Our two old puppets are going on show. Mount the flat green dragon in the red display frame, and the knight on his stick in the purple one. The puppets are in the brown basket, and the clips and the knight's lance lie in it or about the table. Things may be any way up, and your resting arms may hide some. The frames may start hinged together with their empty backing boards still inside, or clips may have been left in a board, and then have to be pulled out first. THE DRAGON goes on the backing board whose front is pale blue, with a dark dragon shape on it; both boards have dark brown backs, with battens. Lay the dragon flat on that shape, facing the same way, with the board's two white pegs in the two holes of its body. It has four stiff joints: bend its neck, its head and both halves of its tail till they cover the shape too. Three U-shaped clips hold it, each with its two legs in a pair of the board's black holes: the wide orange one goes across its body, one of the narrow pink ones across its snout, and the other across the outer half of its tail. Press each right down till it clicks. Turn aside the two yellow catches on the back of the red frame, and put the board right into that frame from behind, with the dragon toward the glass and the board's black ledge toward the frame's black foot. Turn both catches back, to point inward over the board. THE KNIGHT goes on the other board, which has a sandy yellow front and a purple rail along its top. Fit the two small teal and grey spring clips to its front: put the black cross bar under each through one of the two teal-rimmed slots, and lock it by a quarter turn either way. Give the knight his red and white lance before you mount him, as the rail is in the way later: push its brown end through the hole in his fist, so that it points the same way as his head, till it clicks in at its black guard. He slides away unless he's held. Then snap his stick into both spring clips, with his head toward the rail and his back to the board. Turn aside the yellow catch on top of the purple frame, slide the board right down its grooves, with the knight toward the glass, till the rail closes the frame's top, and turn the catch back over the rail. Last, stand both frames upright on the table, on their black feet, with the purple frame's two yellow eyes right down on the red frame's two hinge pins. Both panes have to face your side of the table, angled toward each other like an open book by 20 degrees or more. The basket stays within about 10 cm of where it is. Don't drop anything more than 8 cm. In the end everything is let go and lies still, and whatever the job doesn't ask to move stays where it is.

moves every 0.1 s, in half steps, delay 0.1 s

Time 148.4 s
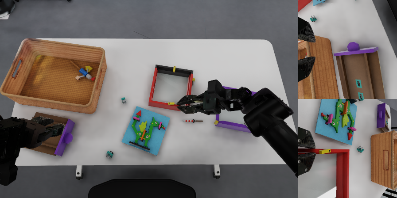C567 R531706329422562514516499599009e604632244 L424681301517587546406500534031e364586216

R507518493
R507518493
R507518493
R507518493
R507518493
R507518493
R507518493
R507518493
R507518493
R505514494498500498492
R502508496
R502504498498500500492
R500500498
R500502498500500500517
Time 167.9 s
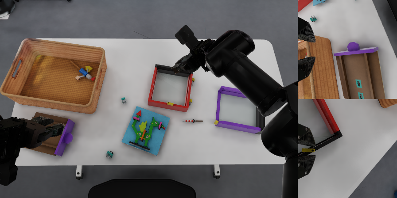C567 R529703374464587534565497576013e576612279 L424681301517587546406500534031e364586216

R498502498500500500493
R500502498500500500493
R498502500500500500493
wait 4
R498502498500512500493
R498502498500524500493
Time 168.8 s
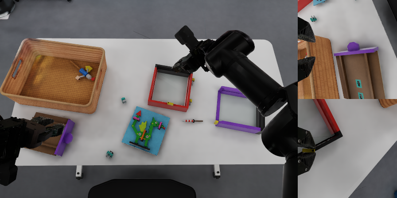C567 R529703374465587535566497575008e576613279 L424681301517587546406500534031e364586216

R498502496500530502493
R498500496500534502493
R498500496500534502493
R496500496500534502493
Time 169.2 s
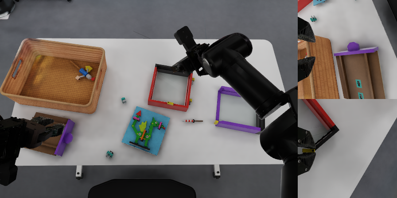C567 R530703374474586543581496558008e576616278 L424681301517587546406500534031e364586216

R494502495500536502493
R494502495500536502493
R494500495500534502493
R494502495500534502493
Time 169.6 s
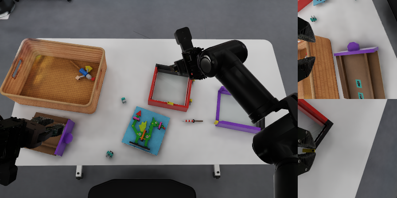C567 R530703374486586549594496534008e575621276 L424681301517587546406500534031e364586216

R492502495500534504493
R492502497500536504493
R492502497500536504493e467536487
R490502497500534504493
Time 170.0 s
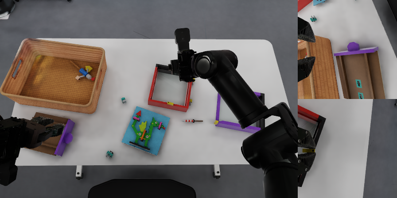C567 R530703374499586552600496509008e570627273 L424681301517587546406500534031e364586216

R492502497500530504493
R492502497500526502493
R492502497500514502493
R492502497
